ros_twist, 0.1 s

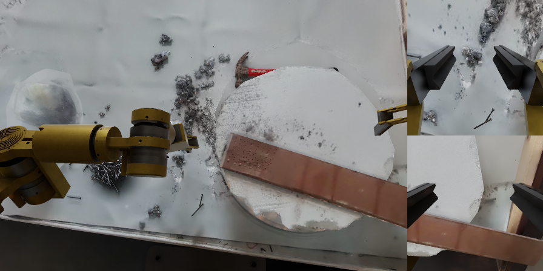R 432 -468 164, 0 1 -100, -1 -100 -1, 91. L 403 70 53, 18 4 -98, 28 -96 2, 52. Camera 123 -70 896, 36 8 -93, 6 -100 -6

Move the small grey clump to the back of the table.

right_twist: {linear: {x: 0.000, y: 0.000, z: 0.000}, angular: {x: 0.00, y: 0.00, z: 0.00}}
right_gripper: {position: 0.091}
left_twist: {linear: {x: 0.001, y: 0.007, z: -0.008}, angular: {x: 0.00, y: 0.00, z: 0.00}}
left_gripper: {position: 0.053}
